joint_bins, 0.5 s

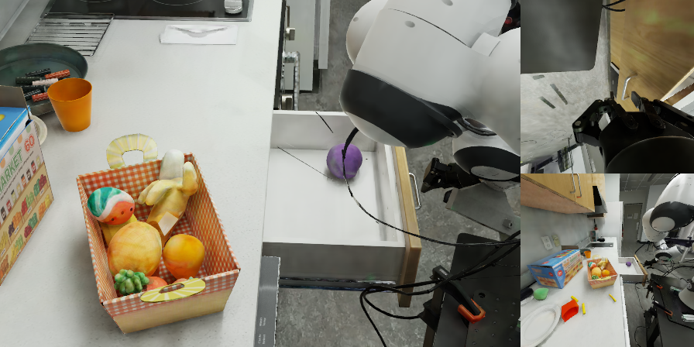R joints 29 50 -65 -159 147 126 -76, 245 -343 110, 49 -38 -78, 87 22 44, 45. Camera 216 692 959, 27 -73 -63, -94 -34 0

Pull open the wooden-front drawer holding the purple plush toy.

132 127 131 125 147 145 121 255
